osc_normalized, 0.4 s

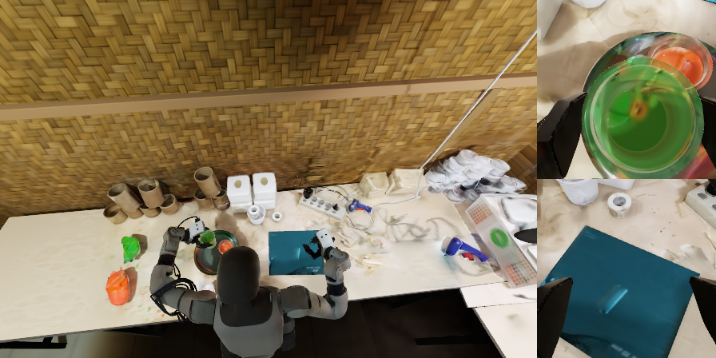R 236 -264 193, 70 37 -61, 42 -90 -7, 82. L 309 192 141, 19 -69 -69, -96 -26 0, 72. Camera -115 -58 1088, 61 -4 -79, -7 -100 -1

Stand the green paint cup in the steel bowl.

[0.000, 0.000, 0.000, 0.000, 0.000, 0.000, -1.00, 0.001, 0.007, -0.132, 0.000, 0.000, 0.000, -0.28]
